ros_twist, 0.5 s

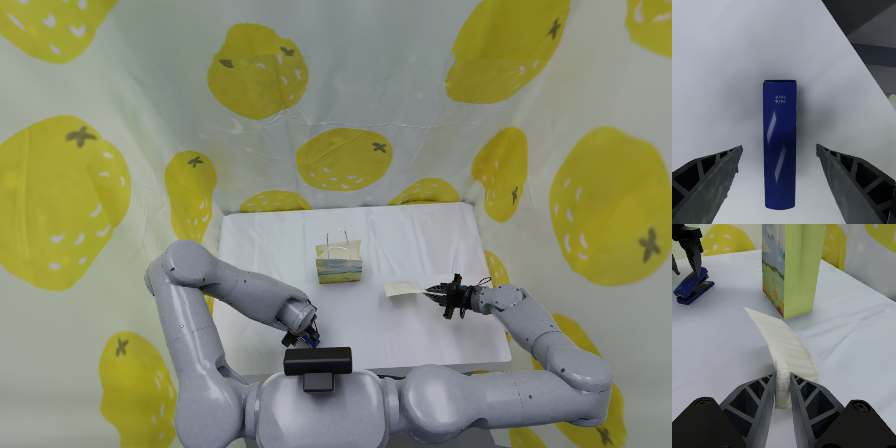R 324 -312 127, 35 75 -56, 91 -42 0, 8. L 232 91 62, 0 -1 -100, -78 62 0, 59. Camera -15 -39 1239, 47 1 -88, -3 -100 -2

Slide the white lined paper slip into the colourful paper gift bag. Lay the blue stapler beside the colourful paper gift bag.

right_twist: {linear: {x: 0.000, y: 0.000, z: 0.000}, angular: {x: 0.00, y: 0.00, z: 0.00}}
right_gripper: {position: 0.000}
left_twist: {linear: {x: 0.001, y: 0.001, z: -0.035}, angular: {x: 0.00, y: 0.00, z: 0.00}}
left_gripper: {position: 0.060}
